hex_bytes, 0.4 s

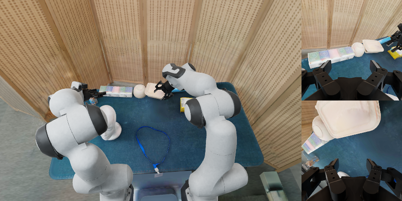R 47 1055 784, -59 81 -4, 69 48 -55, 61. L -341 946 732, 55 54 63, 83 -29 -48, 85. Camera 1198, -1 82 57, 100 1 0

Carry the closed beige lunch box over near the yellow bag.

9DF8766A38118916984848969308E28A0799659001
